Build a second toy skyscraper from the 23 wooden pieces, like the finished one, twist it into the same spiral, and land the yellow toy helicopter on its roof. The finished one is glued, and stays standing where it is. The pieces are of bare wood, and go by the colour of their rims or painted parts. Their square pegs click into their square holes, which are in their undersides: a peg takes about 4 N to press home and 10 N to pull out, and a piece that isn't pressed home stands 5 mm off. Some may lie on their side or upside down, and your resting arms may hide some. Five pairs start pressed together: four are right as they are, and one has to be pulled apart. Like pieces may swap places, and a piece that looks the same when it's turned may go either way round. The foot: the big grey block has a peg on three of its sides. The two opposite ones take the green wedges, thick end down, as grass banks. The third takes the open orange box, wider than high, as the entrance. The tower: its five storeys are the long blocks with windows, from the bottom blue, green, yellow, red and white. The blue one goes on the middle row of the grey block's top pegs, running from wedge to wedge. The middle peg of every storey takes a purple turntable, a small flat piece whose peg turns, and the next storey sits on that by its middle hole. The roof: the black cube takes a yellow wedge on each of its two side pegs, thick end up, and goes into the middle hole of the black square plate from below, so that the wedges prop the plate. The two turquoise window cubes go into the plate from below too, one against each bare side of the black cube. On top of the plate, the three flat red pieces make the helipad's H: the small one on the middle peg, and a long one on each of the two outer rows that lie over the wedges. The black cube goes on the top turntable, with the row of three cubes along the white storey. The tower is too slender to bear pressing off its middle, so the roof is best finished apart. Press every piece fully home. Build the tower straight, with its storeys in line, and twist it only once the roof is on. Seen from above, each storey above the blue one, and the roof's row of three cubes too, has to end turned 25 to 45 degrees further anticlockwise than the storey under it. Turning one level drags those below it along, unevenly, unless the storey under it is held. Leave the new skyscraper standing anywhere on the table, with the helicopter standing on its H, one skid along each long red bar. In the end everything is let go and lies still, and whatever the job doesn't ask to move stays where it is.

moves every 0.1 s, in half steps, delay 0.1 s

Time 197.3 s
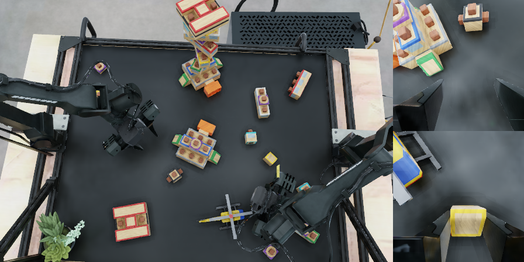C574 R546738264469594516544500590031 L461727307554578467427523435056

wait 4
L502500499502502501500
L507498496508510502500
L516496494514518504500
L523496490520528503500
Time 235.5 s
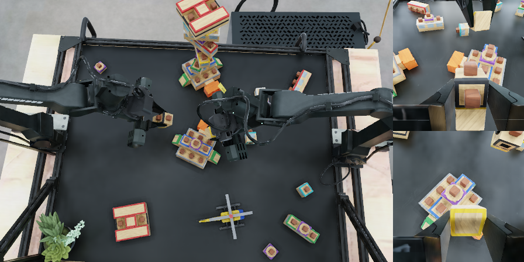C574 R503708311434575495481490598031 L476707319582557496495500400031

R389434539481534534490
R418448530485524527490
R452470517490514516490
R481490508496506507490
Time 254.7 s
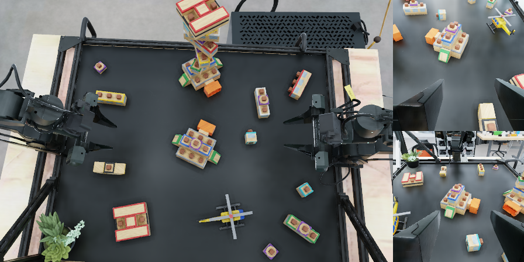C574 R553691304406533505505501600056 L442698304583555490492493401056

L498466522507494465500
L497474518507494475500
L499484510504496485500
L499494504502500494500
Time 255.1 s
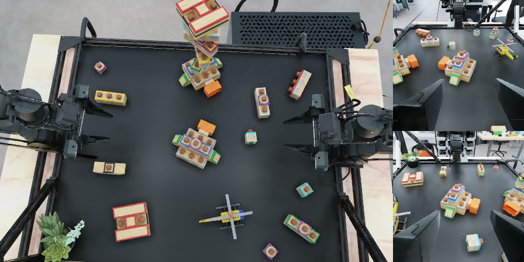C574 R553691304406533505505501600056 L442691308594534495495499400056

hold
hold
hold
hold
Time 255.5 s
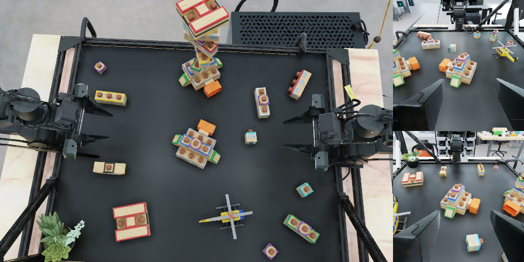C574 R553691304406533505505501600056 L442690308594533495495499400056

hold
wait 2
R499502502
R498504501497502497500
R496508501492502490500
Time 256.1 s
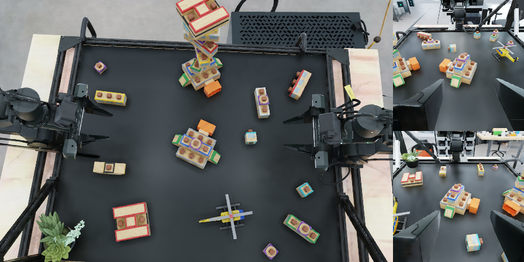C574 R553691305406533505506501600056 L442690308594533495495499400056

R494512498486502482500
R491516502481504477500
R490520499478504472500
R489526501474508466500
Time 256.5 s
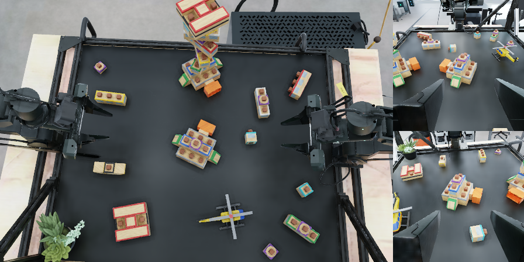C574 R552693305411546503509510599056 L442690308594533495495499400056

R489528501470510463500
R487528503467514460500
R485530502464516457500
R484532504462520455500
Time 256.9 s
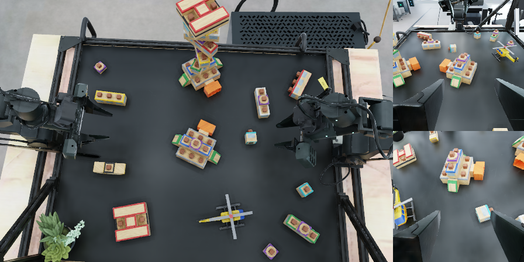C574 R550699305427568498522527594056 L442690308594533495495499400056

R486536507459522452500
R483540508457526450500
R483538508457528452500
R483540508457530452500
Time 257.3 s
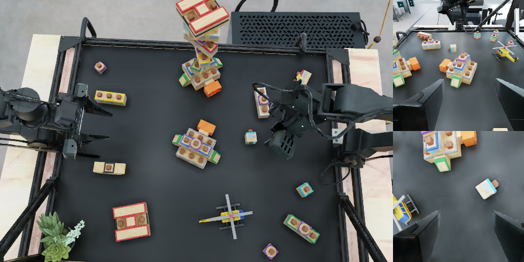C574 R547707306453587486549539578056 L442690308594533495495499400056

R485540511457534452500
R485540511459534452500
R484540512461536453500
R486540513462534455500
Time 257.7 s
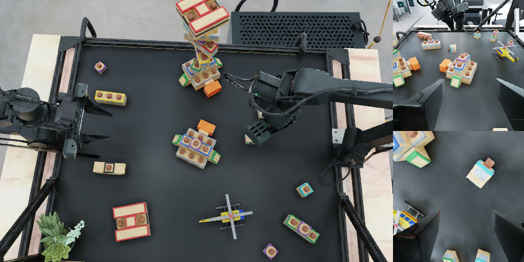C574 R544715308479592468578536551056 L442690308594533495495499400056

R486538513464534456500
R489536512467532458500
R491534512470530463500
R492532508473526468500
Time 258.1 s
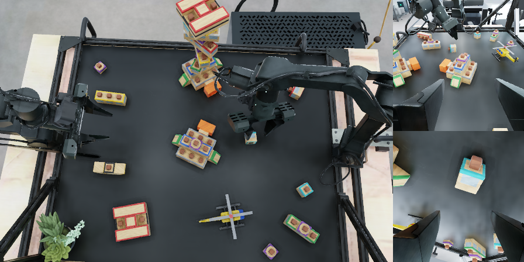C574 R542723310496586450595518524056 L442690308594533495495499400056

R492528508478522472500
R494522509483518477500
R496516507488514482500
R499508504492508490500
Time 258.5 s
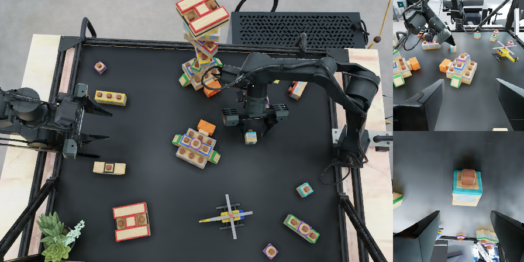C574 R540728312503579438600503509056 L442690308594533495495499400056

hold
hold
hold
hold
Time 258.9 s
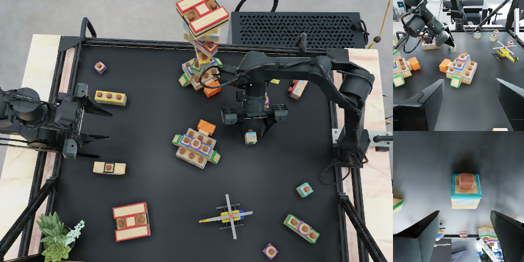C574 R540728312504577437600500506056 L442690308594533495495499400056

hold
R500508500
R501514498
R500510500
R501510498
R500512500
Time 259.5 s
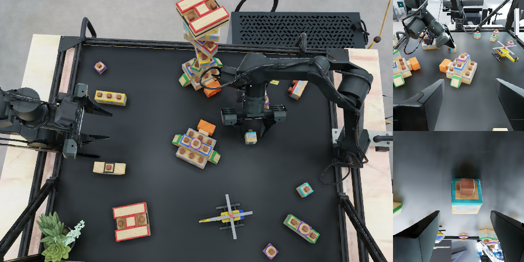C574 R540730312504577437600500506056 L442690308594533495495499400056

R500512500
R501512498
R501510498
R500510500
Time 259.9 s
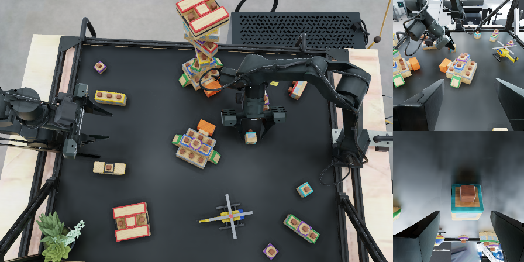C574 R540732312504577437600500506056 L442690308594533495495499400056

R500510500
R498510499
R500512500
R500512500
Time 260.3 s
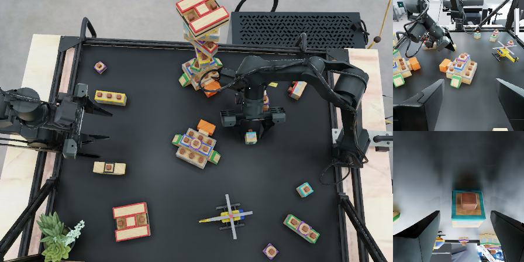C574 R540734312504577437600500506056 L442690308594533495495499400056

R500510500
R502510501
R501510498
R501508498
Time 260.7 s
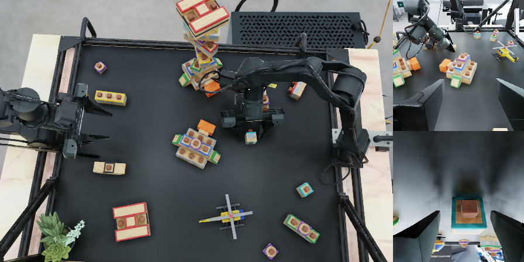C574 R540736312504577436600500506056 L442690308594533495495499400056

R500504500
hold
hold
hold
R500500500500500500460
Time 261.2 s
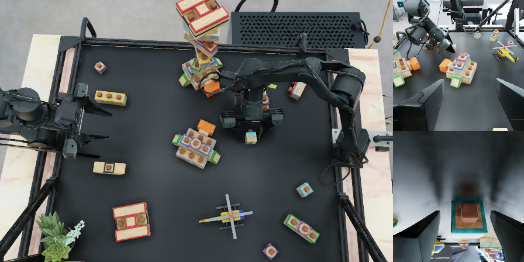C574 R540737312504577436600500506056 L442690308594533495495499400056

R500500500500500500460
R500500500500500500460
R502500501500500500470
R500500500500500500470
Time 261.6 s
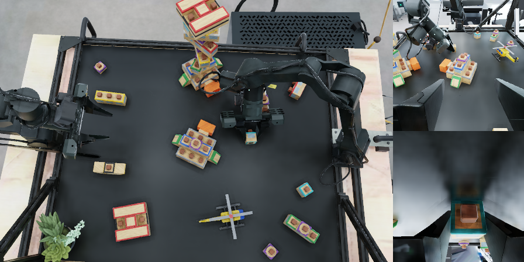C574 R540737312504577436600500506031 L442690308594533495495499400056

R500500500500500500470
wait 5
R501488498
R500476500
R500470500
R500470500
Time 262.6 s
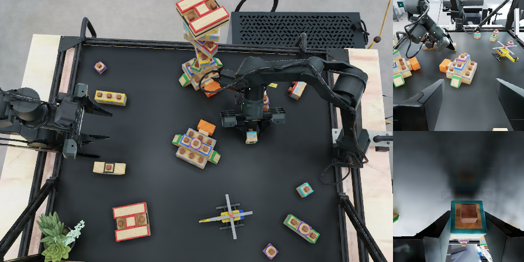C574 R540734312504577436600500506031 L442690308594533495495499400056

R500470500
R500470500
R502470501
R502472501
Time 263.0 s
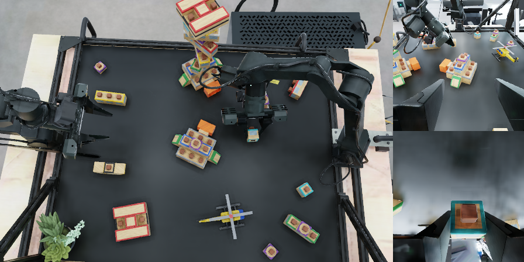C574 R540728312504577436600500506031 L442690308594533495495499400056

R498480499
R500494500
hold
hold
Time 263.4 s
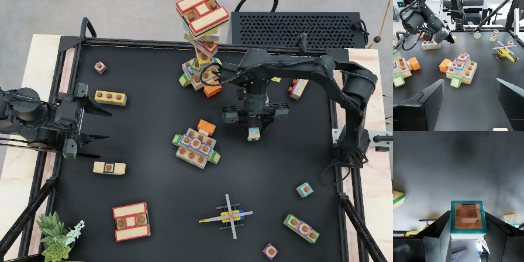C574 R540725312504577436600500506031 L442690308594533495495499400056

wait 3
R497500503505496503490
R490496514522484510490
R480488528543472519490
R467476541559462528490
R454462550566458532490
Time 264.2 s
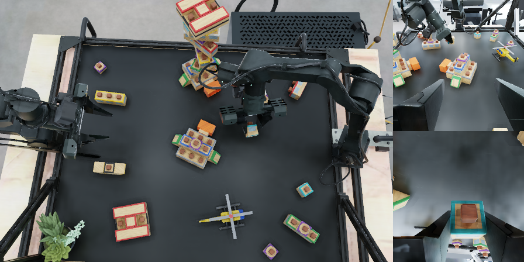C574 R538724316504588453598506520031 L442690308594533495495499400056

R446444550568460532490
R446434548564468531490
R456436536551478526490
R472454522533488517490
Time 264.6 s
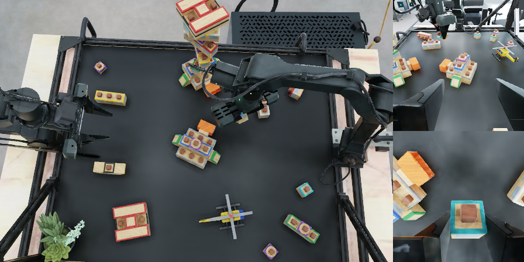C574 R528714325491599495587510549031 L442690308594533495495499400056

R489480510513496507490
R497496503
hold
hold
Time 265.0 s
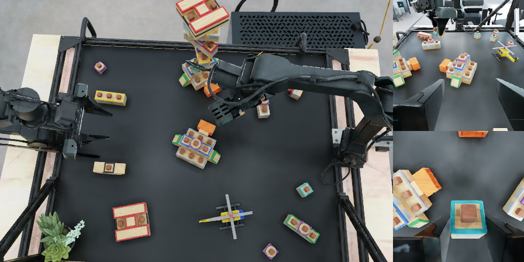C574 R525710327486599504584510553031 L442690308594533495495499400056

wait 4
R491504502504498501490
R463510513511496505490
R425520526522492512490
R392528540531490516490
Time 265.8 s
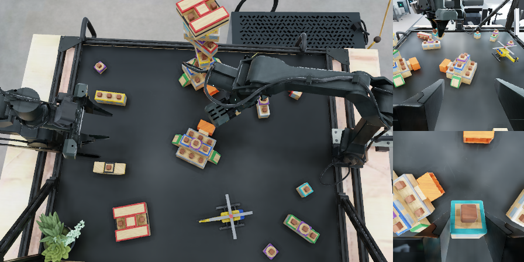C574 R520711329483598508583510555031 L442690308594533495495499400057

R369532542538490520490
R356536539541492523490
R349538531544494528490
R355536524544494528490
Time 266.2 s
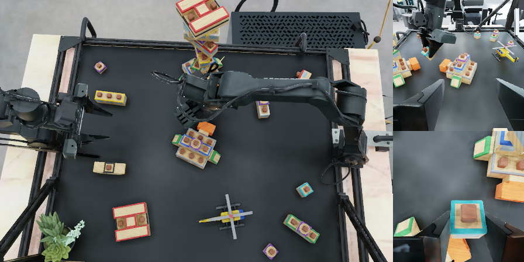C574 R494719336468589531577506563031 L442690308594533495495499400057

R368534513540496527490
R389530506535500524490
R411526502527502522490
R436520498521502516490
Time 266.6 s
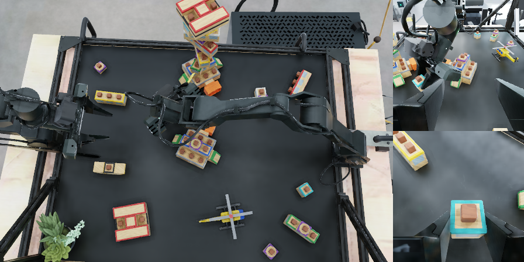C574 R469727339452571552575502567031 L442690308594533495495499400057

R464512497514502510490
R486504498505502505490
hold
hold
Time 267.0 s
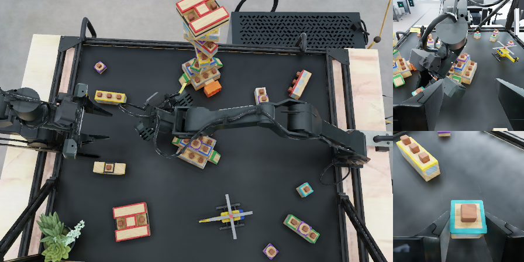C574 R463730338449564557575501566031 L442690308594533495495499400057

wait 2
R499506502
R499512502
R499514502
R500514500
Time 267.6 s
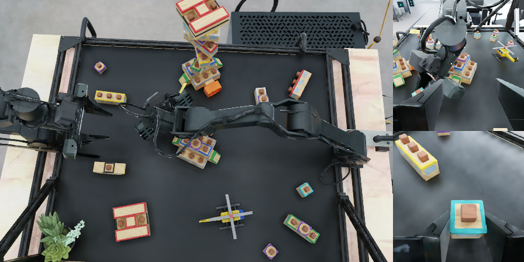C574 R463731338449564557575501566031 L442690308594533495495499400057

R500510500
R498508499
R498510501502500501490
R499510502
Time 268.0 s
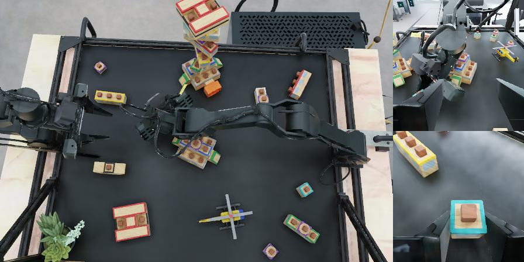C574 R463733338449564557575501566031 L442690308594533495495499400057

R499512502
R500510500
R499508502
R498508499
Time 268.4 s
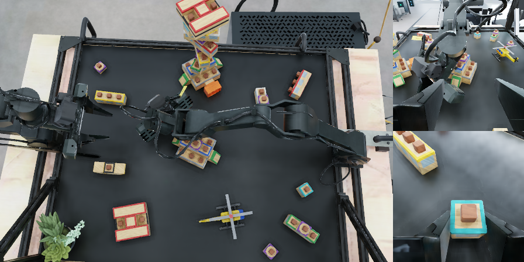C574 R462735338448563558575501566031 L442690308594533495495499400057

R499508502
R498508499
R500508500
hold
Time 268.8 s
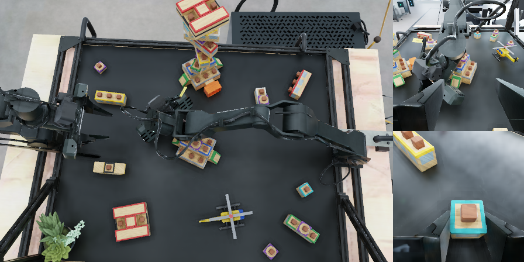C574 R462737338449563558575501566031 L442690308594533495495499400057

hold
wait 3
R499498502501500502527
R500500500500500500527
R500500500500500500523
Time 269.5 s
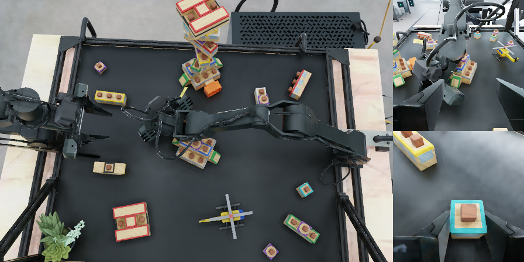C574 R462737339448563558575501566043 L442690308594533495495499400057

R500496500500500500505
hold
hold
hold
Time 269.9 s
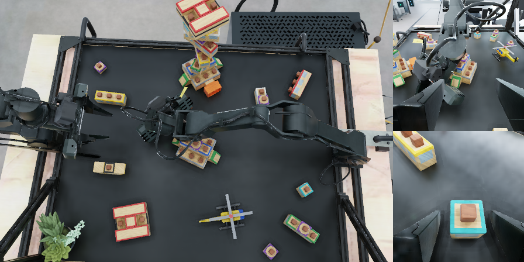C574 R463737339449563558575500566056 L442690308594533495495499400057

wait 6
R503490497
R506478493
R507474489
R509474488
R511474490
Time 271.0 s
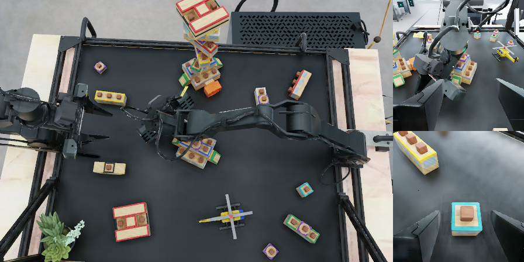C574 R463733337448563558575500567056 L442690308594533495495499400057

R511476488
R511476490
R506484493
R505484495
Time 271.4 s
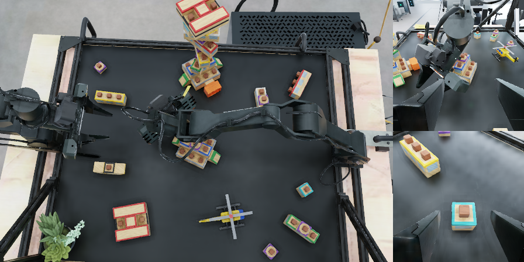C574 R465728335448563558575500567056 L442690308594533495495499400057

R508480492
R509474490
R509474488
R508474492
